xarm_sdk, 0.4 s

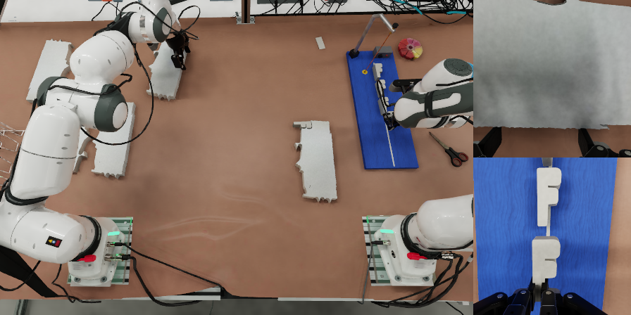R 391 -543 65, 0 0 -100, 2 -100 0, 10. L 743 256 19, -3 -15 -99, 99 -16 -1, 88. Camera -64 18 1047, 33 2 -94, -1 -100 -2
right.set_servo_cartesian([391.4, -543.1, 65.4, 179.9, 0.2, 1.0])
right.set_gripper_position(96)
left.set_servo_cartesian([743.0, 255.8, 19.1, -179.5, 9.0, 80.6])
left.set_gripper_position(850)

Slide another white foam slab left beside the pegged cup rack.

right.set_servo_cartesian([391.4, -542.9, 65.4, 179.9, 0.2, 1.0])
right.set_gripper_position(5)
left.set_servo_cartesian([744.7, 254.1, 9.8, -179.7, 7.5, 82.2])
